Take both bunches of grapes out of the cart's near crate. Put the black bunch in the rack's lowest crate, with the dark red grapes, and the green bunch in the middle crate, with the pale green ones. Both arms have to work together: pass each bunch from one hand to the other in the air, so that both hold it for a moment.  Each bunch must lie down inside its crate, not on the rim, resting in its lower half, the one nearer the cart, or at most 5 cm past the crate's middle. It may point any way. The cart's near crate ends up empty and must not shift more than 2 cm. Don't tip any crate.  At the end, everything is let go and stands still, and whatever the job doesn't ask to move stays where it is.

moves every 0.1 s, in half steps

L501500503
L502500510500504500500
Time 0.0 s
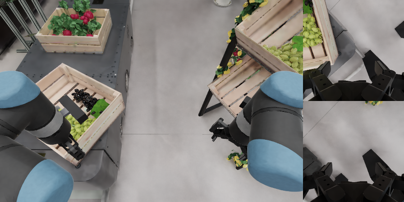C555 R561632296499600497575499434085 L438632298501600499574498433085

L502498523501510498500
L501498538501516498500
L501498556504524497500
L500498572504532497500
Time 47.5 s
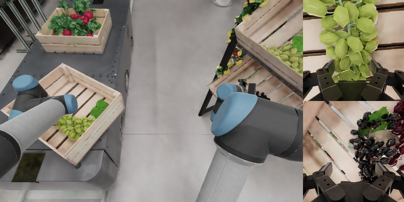C555 R632685393569558542494562422085 L378695358500600501441501419064

L500512496498500499460
L501512494498500499460
L501512494498500499460
L501512494497500501460
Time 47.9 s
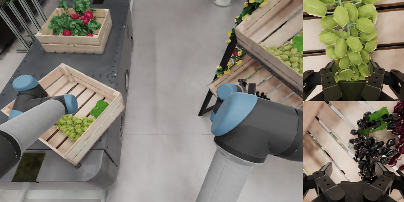C555 R632685393569559542494562422085 L378695358500600501441501419060

L501512494
L501512494
L501512494
L501512494
R494494495 L501500494
R488488489 L501488494
R483482485 L501476494
R479478480 L501466494
R475474478 L502458496498500499460
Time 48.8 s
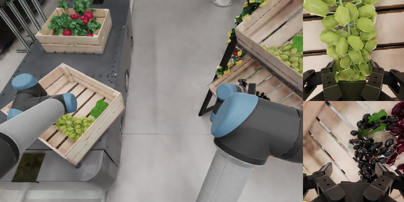C555 R631684392569559542494562422085 L378693357500600500441500419058

R473474477 L501452498500500500460
R473474477 L502452501500500500460
R472474477 L502450501
R472474477 L502450501
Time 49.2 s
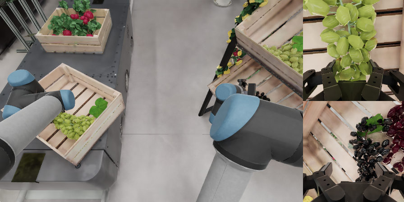C555 R628680389569559542494562422085 L378687357500600500441500419057

R472474477 L502450501
R472474477 L502448501
R472474477 L502448501
R472472475 L502448501
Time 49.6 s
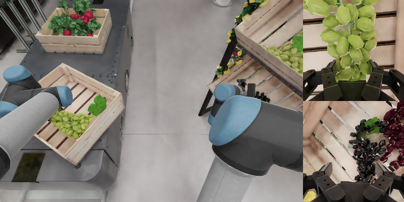C555 R625677387570559542494562422085 L378682357500600500441500419057

R472474475 L501450503
R472474475 L499450502
R472474475 L499448502
R472474475 L499448502
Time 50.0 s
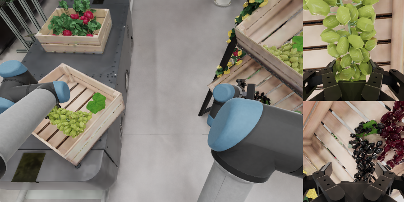C555 R622674384570559542494562422085 L378676357500600500441500419057

R472474475 L500448500
R472472475 L500448500
R472472475 L500448500
R474474476 L500448500
